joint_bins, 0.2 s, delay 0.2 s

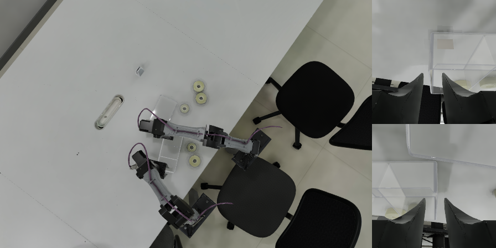R joints 30 143 128 -80 0 2, 371 -14 46, -6 -4 -100, 47 -88 1, 31. L joints -8 110 73 -61 4 -35, 273 160 44, -15 -6 -99, 47 -88 -2, 30. Camera 261 7 1466, 6 -7 -100, -76 -65 0

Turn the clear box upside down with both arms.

128 127 127 128 128 128 87 128 128 128 128 128 128 88
